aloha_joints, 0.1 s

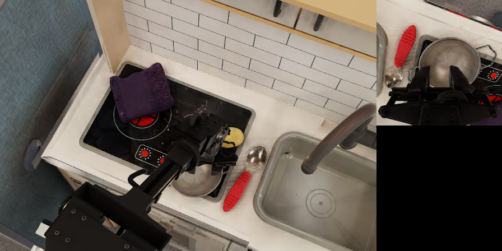R joints -6 5 31 -1 52 -27, 272 -34 59, 1 0 -100, -36 93 0, 29. Camera 29 -121 847, 35 17 -92, 43 -90 0
[-0.109, 0.086, 0.548, -0.018, 0.912, -0.473, 0.52]

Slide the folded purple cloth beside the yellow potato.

[-0.021, 0.105, 0.489, -0.019, 0.952, -0.458, 1.00]
